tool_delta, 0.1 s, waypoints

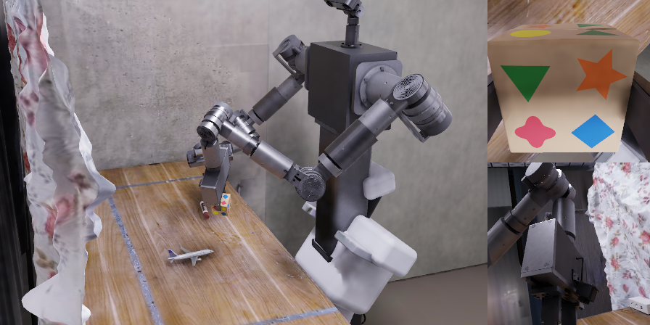R -113 592 1741, 1 -49 -87, -98 15 -10, 80. L -70 704 1598, 8 87 49, 21 -49 84, 49. Camera 891, 0 34 94, 100 0 0

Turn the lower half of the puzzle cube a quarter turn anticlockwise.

R499501499500501500500 L453489598541480558457
